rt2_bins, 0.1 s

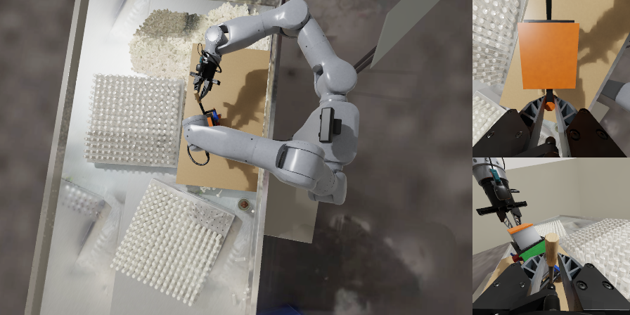R 530 -127 250, 27 94 -21, 91 -32 -26, 18. L 454 67 268, -1 -3 -100, -93 -37 2, 14. Camera 334 175 1167, 1 -7 -100, -99 -10 0

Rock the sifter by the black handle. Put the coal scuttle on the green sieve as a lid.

0 128 128 128 128 128 128 255 129 127 128 128 128 128 255
